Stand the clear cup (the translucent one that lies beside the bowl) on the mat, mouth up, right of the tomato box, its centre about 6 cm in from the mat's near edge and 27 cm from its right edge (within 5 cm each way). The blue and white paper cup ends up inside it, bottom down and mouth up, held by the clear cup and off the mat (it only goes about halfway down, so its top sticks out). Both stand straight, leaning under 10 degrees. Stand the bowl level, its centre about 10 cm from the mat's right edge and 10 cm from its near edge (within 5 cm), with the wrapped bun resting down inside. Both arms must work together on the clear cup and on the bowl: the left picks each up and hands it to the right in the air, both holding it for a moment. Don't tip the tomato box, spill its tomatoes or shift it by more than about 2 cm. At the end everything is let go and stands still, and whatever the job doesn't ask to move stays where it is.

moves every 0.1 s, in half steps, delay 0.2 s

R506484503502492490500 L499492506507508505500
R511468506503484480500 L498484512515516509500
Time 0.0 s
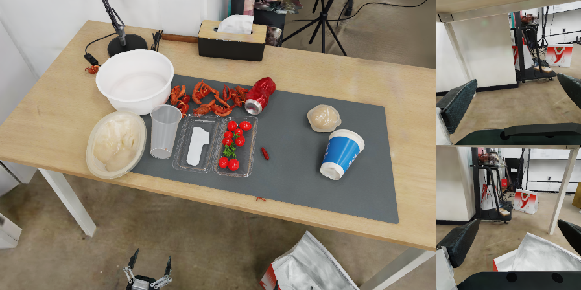C554 R561754309519503598598498481100e533751146 L455749332521500598598506479099e415751171

R523444508508478469500e635488493 L491476519520522516500e385496553
R525432508509474463500e655478495 L492472521521526518500e371490565
R527416509508468455500 L492454523524532527500
R529404509509466449500 L492442523525536529500
R531390508508468443500 L490420521526536535500
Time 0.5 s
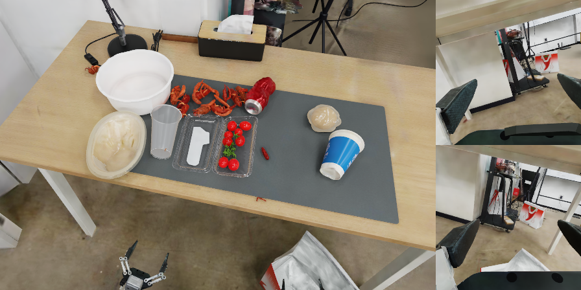C554 R564744310501497600597475499100e556748146 L455743335540489591591521463099e395749181

R529386507506470442500 L493412517524534539500
R522376504502472441500 L496396510525534543500
R520372501501474439500 L497390506523532545500
R514364500501476437500 L498382502522530547500
R518364503499480437500 L501376496522528549500
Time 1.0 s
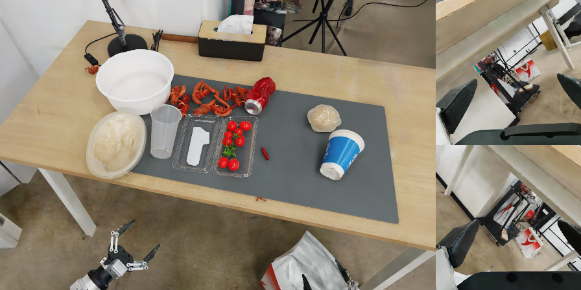C554 R570717311470502595570432523100e588735153 L455722338571491570561556445099e370739201

R518362515497484437500 L501372494519522552500
R519360528495484436500 L501370494519520552500
R521362540495484436500 L496368497519518554500
R526364549493488436500 L485370503517514554500
R525382563493488438500 L466378518515508551460
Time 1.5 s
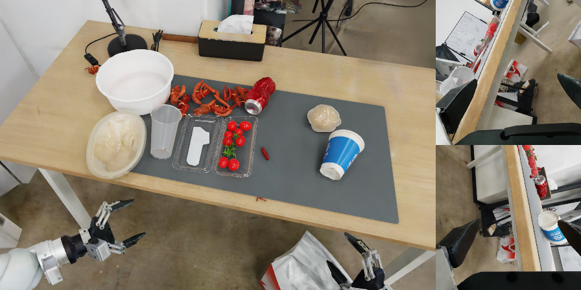C554 R572685315460528587517408537100e614709173 L456693335584519551514583446099e353716225

R527394576494488440500 L449390536512504549460
R535434591494490444500 L431414547507500540460
R537458604497492447500 L420430549506496534479
R537492604494494454500 L417452544501496529491
R531504601495492459500 L420456537502496525500
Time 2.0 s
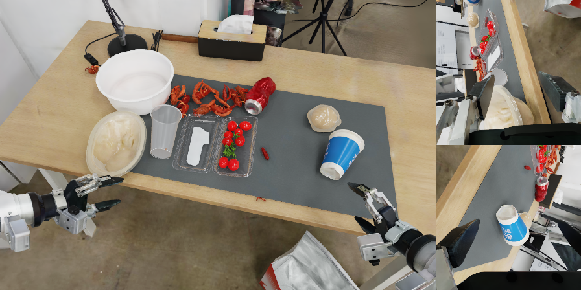C554 R578660333472552581461417540100e622666198 L445668341572550549472585454055e349683244

R531510591496492463500 L425466532500496520500
R528512582498494467500 L430470526501498518500
R524510571497496473500 L439472522499500516500
R519510564496496475500 L444476519498500514500
R517508554498496479500 L455480514498500512500
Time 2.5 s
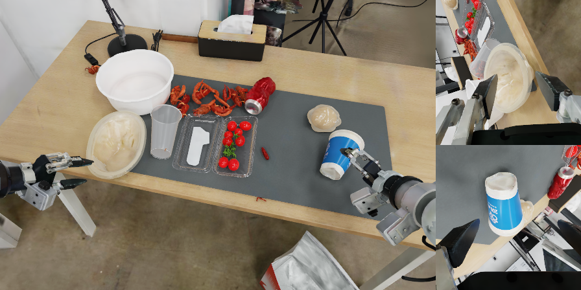C554 R584661356487562578432438538100e615647216 L427661348559564549455577454050e352668249

R516508546499496484500 L459486513498500510500e512456492
R512504524499498492500 L478492508e506468489
R507502507 L489496504
hold
hold
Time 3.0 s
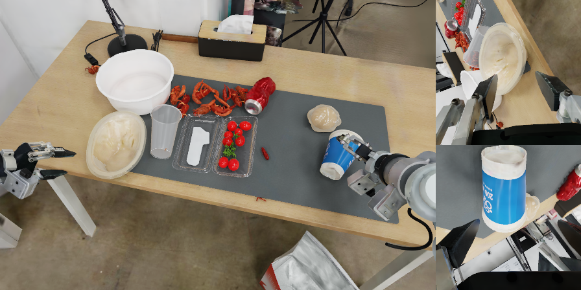C554 R587663366493564576422449536100e610641226 L418657351553570548448572453050e354659249

hold
L510518502
L520536503
L525550506
L529552507
L529548511e501492494
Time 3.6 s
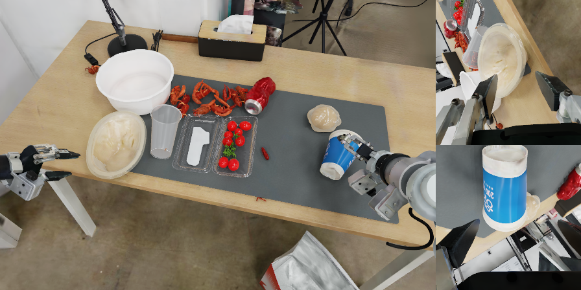C554 R587663366493564576422449536100e610641226 L420661352553569549449572454050e353661249

L526542515e503482494
L520532514
L518526515
L518526513
L514526513
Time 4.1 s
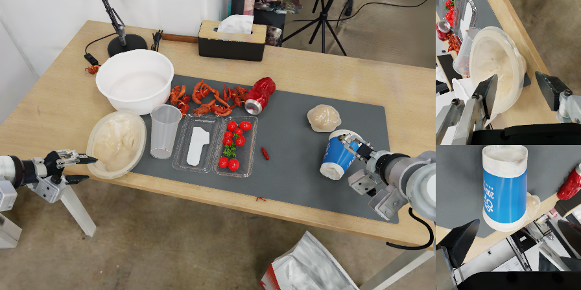C554 R587663366493564576422449536100e610641226 L426670356554569549449572454050e353660248

L509516506498500502460
L502508502498500502460e504488499
L500502500500500500460
L500500500500500500479
L500500500500500500490
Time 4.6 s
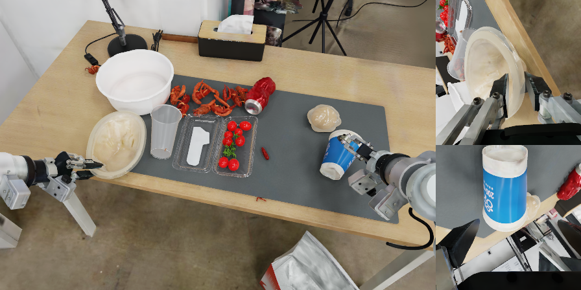C554 R587663366493564576422449536100e610641226 L429674358553570548448571453015e354659249

L500498500500500500490
L500500500500500500490
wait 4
L490488500500496500490
L480476500500494500490
L467474502500490500490
L457480503500486500490
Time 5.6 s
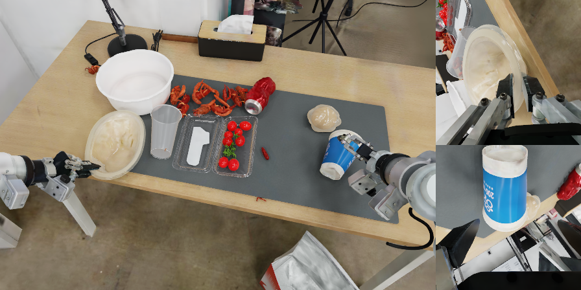C554 R587663366493564576422449536100e610641226 L427673358552570548449571452010e354659248

L455492502502486500490
L459498503502488498490
L467508500500490498490e493506481
L472510499500492500490e495502481
L480514499500494500490
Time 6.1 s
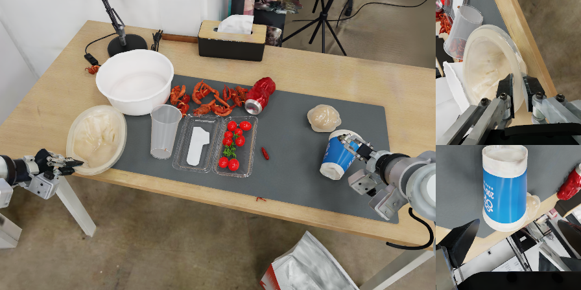C554 R587663366493564576422449536100e610641226 L417671358547570554454571447010e352662246

L486516500
L494512499
hold
hold
hold
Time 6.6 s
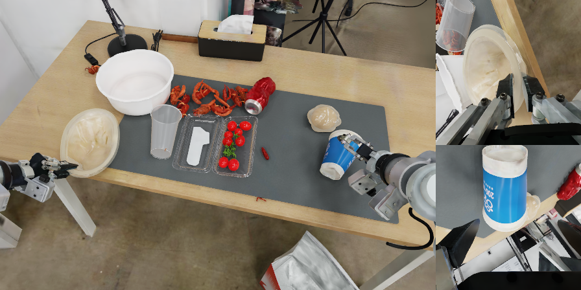C554 R587663366493564576422449536100e610641226 L414674358545570555456571445010e351664244

L500498500500498502530
L500500500500498502530
L500500500500500500525
L498502500500500500509
hold
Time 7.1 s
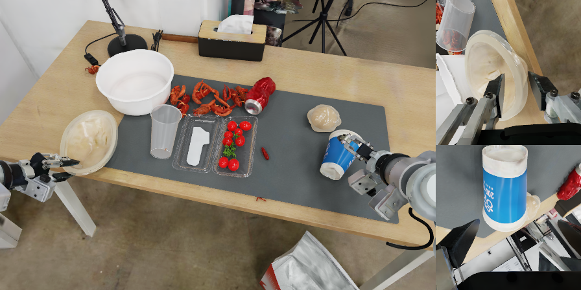C554 R587663366493564576422449536100e610641226 L414674358544570556456571445034e351663244

hold
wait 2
L488484486
L478466474
L470442462
L463432455
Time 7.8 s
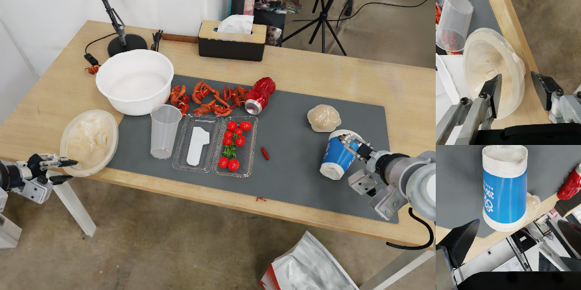C554 R587663366493564576422449536100e610641226 L412673356544571555456570445039e351664243

L505424462516504511500e503470470
L545422473528508523500e511446463
L590452494531512534500
L614482520530512538500
L623508530528512537540
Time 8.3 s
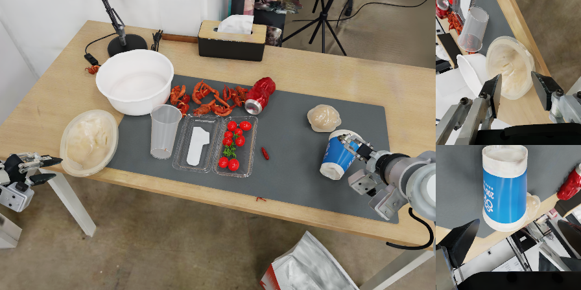C554 R587663366493564576422449536100e610641226 L414655348538567563447572456039e352657238

L620514531526514535540
L610524534523514530540e547424512
L601526536523512528530
L583536539521512528518
L575544538520512526509
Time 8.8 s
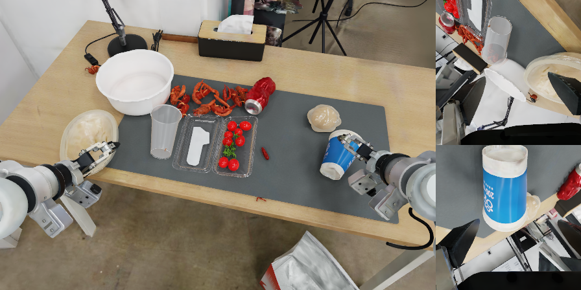C554 R587663366493564576422449536100e610641226 L442654358526558577423561480085e362638239

L559546537517510521500
L551550535515510521500
L537548535515510517500
L529550532512510514500
L518546527508506512500
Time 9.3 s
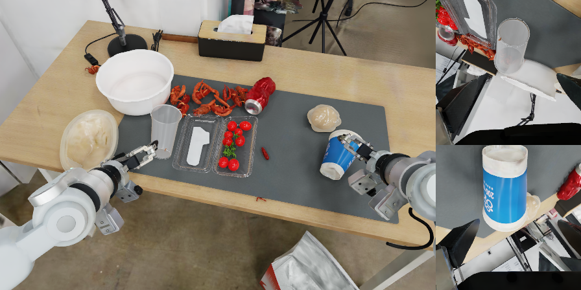C554 R587663366493564576422449536100e610641226 L457663368522547585411546498098e372628246

L516538525508506512500
L510524514503504507500
L502514502
hold
hold
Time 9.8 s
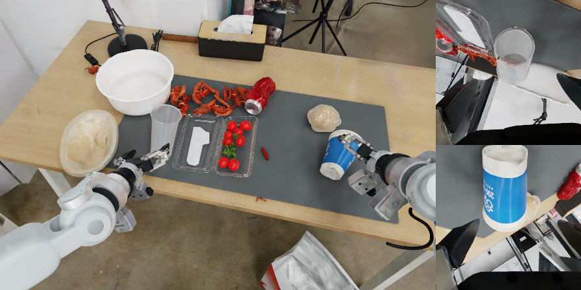C554 R587663366493564576422449536100e610641226 L461671374523543587408538505098e375626251

hold
R505516509495500503500 L509518516
R511534518488500508500 L517534531500502502500
R518544525488500510500 L517538540
R519544528490500508500 L513530543
R509538530495500505500 L511522543
R503534531 L511518539
